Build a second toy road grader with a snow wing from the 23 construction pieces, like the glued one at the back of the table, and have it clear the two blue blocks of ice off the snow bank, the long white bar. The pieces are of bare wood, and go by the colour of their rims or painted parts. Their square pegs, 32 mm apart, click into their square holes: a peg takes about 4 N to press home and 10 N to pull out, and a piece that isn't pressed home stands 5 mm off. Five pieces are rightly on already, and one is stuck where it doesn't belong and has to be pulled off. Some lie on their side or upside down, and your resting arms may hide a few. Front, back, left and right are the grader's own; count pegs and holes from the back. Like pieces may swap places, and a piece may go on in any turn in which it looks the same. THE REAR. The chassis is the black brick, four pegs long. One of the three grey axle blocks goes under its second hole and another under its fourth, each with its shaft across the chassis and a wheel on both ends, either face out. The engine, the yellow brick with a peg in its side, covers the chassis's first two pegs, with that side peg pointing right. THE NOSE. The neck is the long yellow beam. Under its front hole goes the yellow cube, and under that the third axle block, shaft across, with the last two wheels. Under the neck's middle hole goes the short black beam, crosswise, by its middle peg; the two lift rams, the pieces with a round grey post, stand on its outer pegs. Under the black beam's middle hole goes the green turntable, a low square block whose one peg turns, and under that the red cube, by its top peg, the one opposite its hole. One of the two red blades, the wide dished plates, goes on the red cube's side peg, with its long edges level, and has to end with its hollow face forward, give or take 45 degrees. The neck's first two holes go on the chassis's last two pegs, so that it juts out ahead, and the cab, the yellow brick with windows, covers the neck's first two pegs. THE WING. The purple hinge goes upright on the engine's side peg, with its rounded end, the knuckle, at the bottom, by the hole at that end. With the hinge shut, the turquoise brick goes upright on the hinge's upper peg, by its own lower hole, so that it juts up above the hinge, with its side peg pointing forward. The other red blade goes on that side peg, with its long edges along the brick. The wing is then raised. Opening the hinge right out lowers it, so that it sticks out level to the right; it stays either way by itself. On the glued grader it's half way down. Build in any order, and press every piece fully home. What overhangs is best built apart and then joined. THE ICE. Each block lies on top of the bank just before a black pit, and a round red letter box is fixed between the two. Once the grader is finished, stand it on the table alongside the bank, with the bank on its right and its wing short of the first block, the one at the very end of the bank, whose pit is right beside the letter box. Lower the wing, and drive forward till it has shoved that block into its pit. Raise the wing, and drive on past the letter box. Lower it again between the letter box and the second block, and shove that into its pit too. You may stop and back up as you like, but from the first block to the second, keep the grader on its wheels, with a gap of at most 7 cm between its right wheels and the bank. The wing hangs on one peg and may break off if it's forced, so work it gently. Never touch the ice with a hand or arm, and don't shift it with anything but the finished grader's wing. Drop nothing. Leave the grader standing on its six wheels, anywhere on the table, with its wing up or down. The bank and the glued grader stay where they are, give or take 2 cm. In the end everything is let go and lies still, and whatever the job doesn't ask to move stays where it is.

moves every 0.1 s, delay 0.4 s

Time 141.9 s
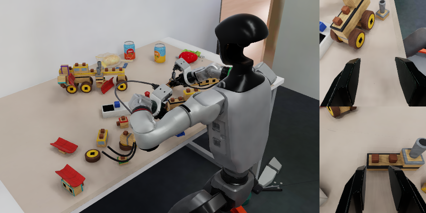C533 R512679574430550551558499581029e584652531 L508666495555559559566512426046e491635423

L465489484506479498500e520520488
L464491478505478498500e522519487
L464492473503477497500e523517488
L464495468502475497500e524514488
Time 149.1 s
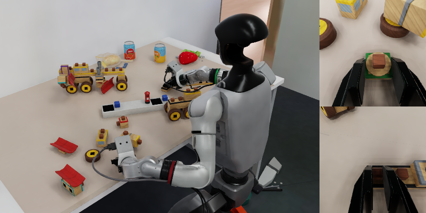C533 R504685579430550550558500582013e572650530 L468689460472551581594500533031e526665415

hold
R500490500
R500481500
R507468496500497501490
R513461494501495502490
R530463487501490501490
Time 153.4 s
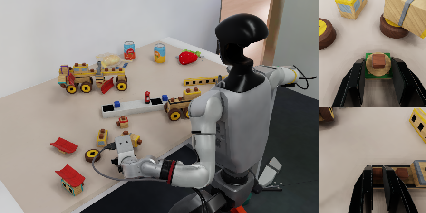C533 R564683563413550504504500600013e618642521 L468689460472551581594500533031e526665415

R499503498
hold
hold
hold
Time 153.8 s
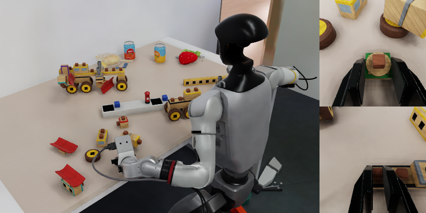C533 R564684563413550503504500600013e618642521 L468689460472551581594500533031e526665415

R500501500500500500514
R500500500500500500510
R500500500500500500507
hold
hold
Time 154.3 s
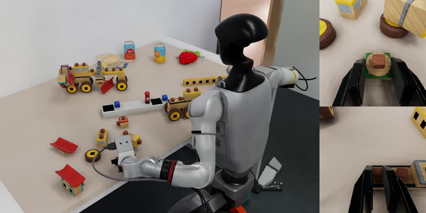C533 R564685562413550503503500600014e617643521 L468689460472551581594500533031e526665415

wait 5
R504493500 L500490500500500501490
R508486500 L500480501501501502490
R511476500 L502465505504501507490
R511469500 L504455508508501512490
R506465500 L511451521512501518490
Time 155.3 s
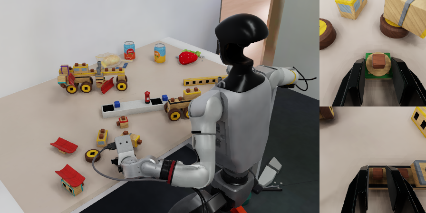C533 R564685562414550503503500600022e618642521 L468689460472551581594500533031e526665415

R500462501500500503500 L516451532514501522490
R496467501500500504500 L516462550512502520490
R496474501500500504500 L514474561509504517490
R496484501501500503500 L505489568504504509490
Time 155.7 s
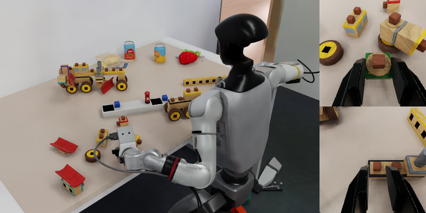C533 R569678562415552503504500600022e620636520 L468677463468543584594507533031e527665415

R497490502 L498498568500503502490
R498495502 L489504567495502495490
R499497502 L484510564491501490490
R499497502 L482516557488501484490
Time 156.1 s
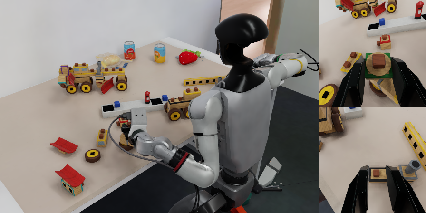C533 R569669562414551503503501600022e622629519 L473665480462523590592522533031e529669422

R500497501 L482519551486501481490
R500497501 L487522535485500480490
R500498501 L491523522486500481490
L497523509490500487490
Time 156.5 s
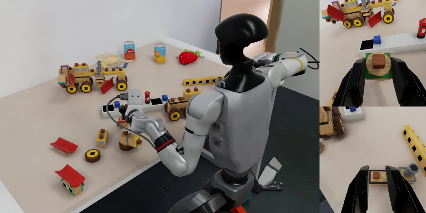C533 R569668562414550503503500600022e622628519 L468664504466527590593520530031e514671436

L499520504495500493490
L501510503
L501501504
L501496504
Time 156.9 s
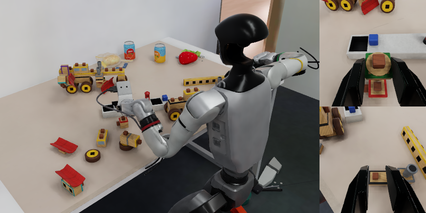C533 R569667562413550503503500600022e622628519 L463670515474547584596503528031e503666449

L501496504
L501496504
L501496504
L501496503
